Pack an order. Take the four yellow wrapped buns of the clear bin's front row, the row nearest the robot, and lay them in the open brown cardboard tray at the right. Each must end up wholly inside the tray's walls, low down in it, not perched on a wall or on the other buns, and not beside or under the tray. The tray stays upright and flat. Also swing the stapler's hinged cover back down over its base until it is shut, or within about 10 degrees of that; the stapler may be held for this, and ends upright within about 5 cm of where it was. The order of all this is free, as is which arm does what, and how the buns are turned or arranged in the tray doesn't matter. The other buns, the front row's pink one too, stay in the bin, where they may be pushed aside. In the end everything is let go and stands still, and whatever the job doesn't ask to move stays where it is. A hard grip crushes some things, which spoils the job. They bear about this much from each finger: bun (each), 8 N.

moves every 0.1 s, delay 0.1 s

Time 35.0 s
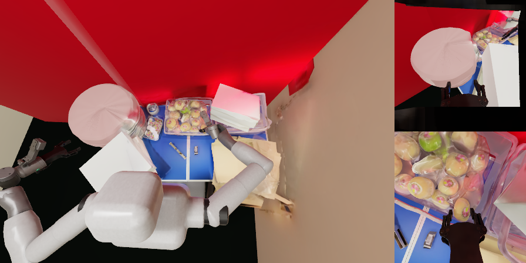C572 R510771342482590539590500543056e568671263 L324702295541561568586500448072e342666184

R498506499
R498506499
R498506499
R498506499
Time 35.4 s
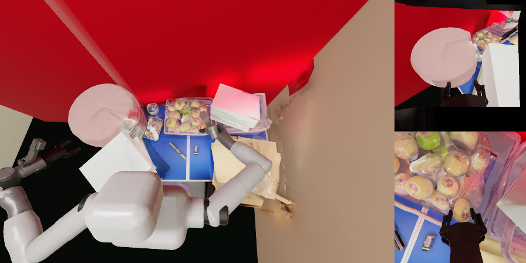C572 R510773343482590539590500543056e567672263 L324702295541561568586500448072e342666184

R498505499
R498505499
R498505499
R498505499
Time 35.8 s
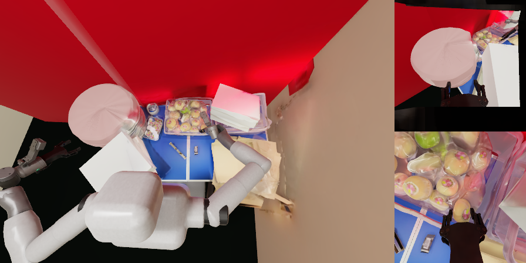C572 R510774343482590539590500543056e567673264 L324702295541561568586500448072e342666184

R498504499
R498504499
R498504499
R498505499
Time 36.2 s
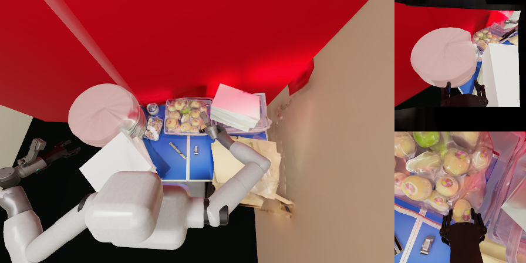C572 R510775343482590539590500543056e566673264 L324702295541561568586500448072e342666184

R498505499
R498504499
R499504499
R499503499499500500483
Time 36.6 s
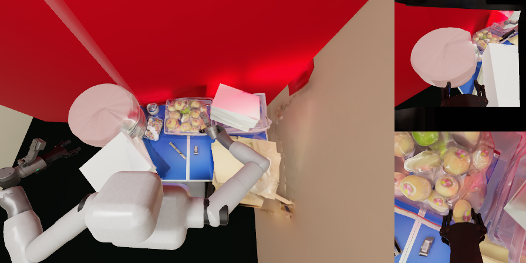C572 R510776343482590539590500543056e566674265 L324702295541561568586500448072e342666184

R498502499499500500483
R498501499500500500489
R498501499
R498501498
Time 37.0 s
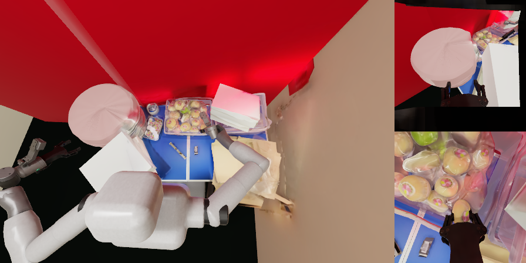C572 R510777343482590539590500543041e565674265 L324702295541561568586500448072e342666184

R499501499
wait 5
R499489499
R499478498
R501460497
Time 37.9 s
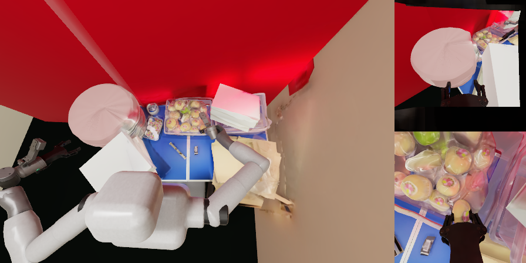C572 R509774342482591538590500543041e567672263 L324702295541561568586500448072e342666184

R502448496
R506451480500492500500
R511458465501484500500
R517463457501486500500
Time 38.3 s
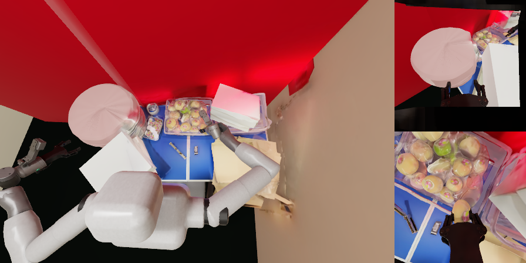C572 R510757336478591536586500551041e573665257 L324702295541561568586500448072e342666184

R516464455500490500500
R510478474500495500500
R504492494
hold
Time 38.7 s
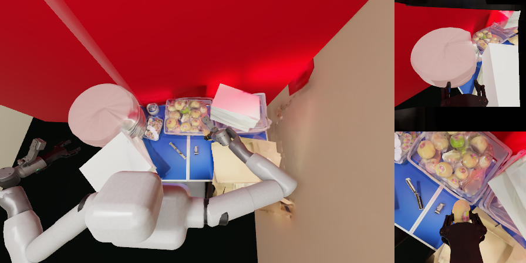C572 R514747322474591533579501561041e581658243 L324702295541561568586500448072e342666184

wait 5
R507505498500502500500e502500495
R527517490500507500500e506498482
R552532475499513501500e509495465
R573543458498518501500e510491450
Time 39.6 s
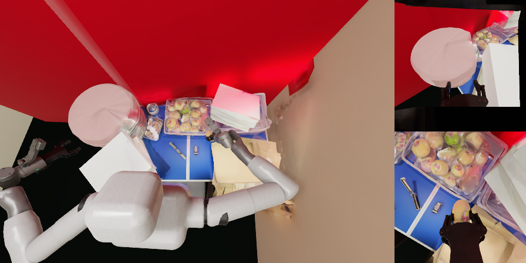C572 R525752319476590537584501553041e583656235 L324702295541561568586500448072e342666184

R584546441497521500500e507487442
R587543426497522499500e503483439
R581535417498521499500e497479441
R567526417498518499500e493479447
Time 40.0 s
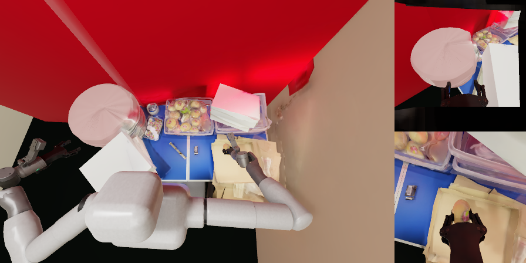C572 R554766297486590541595501530041e585651216 L324702295541561568586500448072e342666184

R549514433499514498500e491483460
R529507458499509498500e494488476
R511503481499504500500e497495491
R503501496
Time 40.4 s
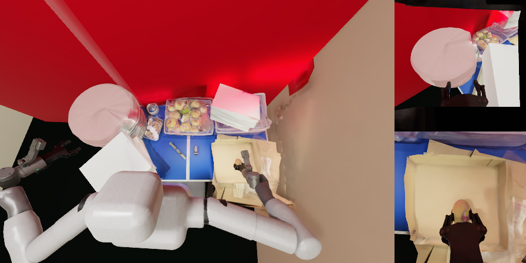C572 R571772274494591542599500513041e582645201 L324702295541561568586500448072e342666184

hold
hold
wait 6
R499504500
R499508500
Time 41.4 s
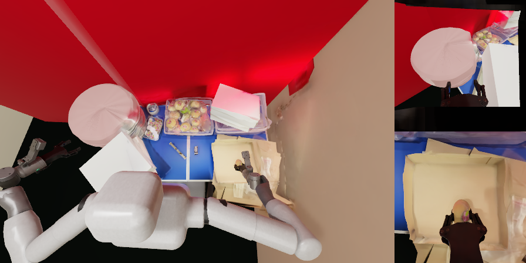C572 R572772274494591542599500513041e582645201 L324702295541561568586500448072e342666184

R500507498500500499512
R500503498500500499512
R500501498499500500508
hold
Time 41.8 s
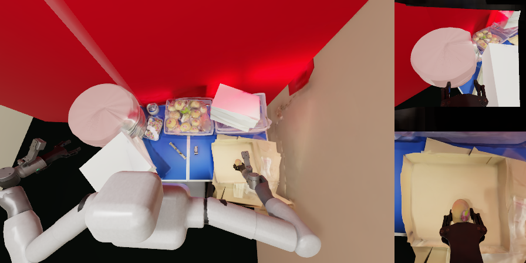C572 R572774274495590542599500513052e583645202 L324702295541561568586500448072e342666184

hold
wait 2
R500476500
R500452500
R485449516503492499520
